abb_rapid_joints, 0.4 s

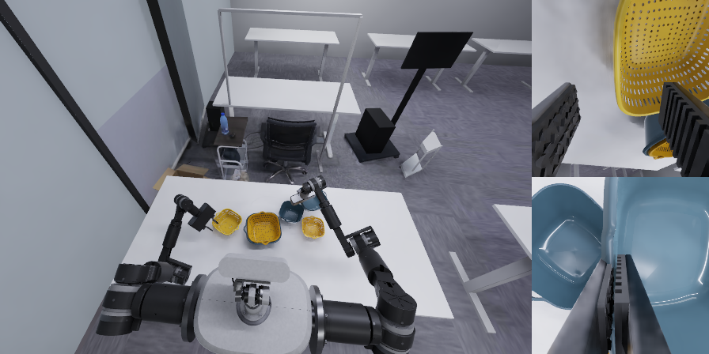R joints -40 83 57 -81 18 102 4, 657 -199 194, 39 -5 -92, 40 -89 22, 2. L joints -107 -85 103 -112 -39 115 -89, 478 315 118, 1 -46 -89, 83 -49 26, 44. Camera -118 -30 1270, 66 5 -75, 9 -100 2
T_ROB_R: MoveAbsJ [-40.1,83.1,57.3,-80.8,17.6,101.9,3.9], vmax, fine, tool0;
T_ROB_R: g_MoveTo 2.3;
T_ROB_L: MoveAbsJ [-106.9,-85.4,103.0,-112.1,-38.9,115.0,-89.2], vmax, fine, tool0;
T_ROB_L: g_MoveTo 44.4;

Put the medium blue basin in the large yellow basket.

T_ROB_R: MoveAbsJ [-34.8,85.2,35.7,-90.0,36.7,96.1,-18.2], vmax, fine, tool0;
T_ROB_R: g_MoveTo 0.0;
T_ROB_L: g_MoveTo 44.5;
